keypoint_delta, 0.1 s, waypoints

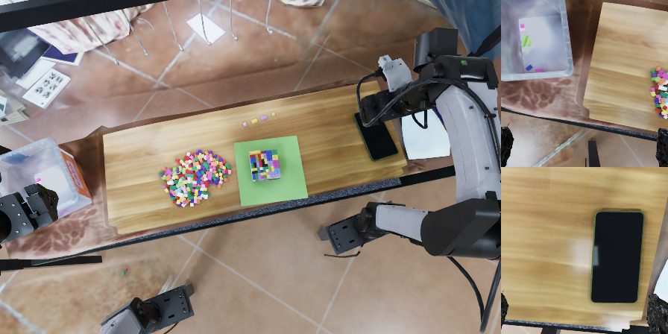R 321 630 327, -8 96 25, 96 0 29, 94. L -399 500 70, -17 88 44, 93 -1 37, 94. Camera 811, 0 96 28, 100 0 0

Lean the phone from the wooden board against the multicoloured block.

R538589527520512480520499481
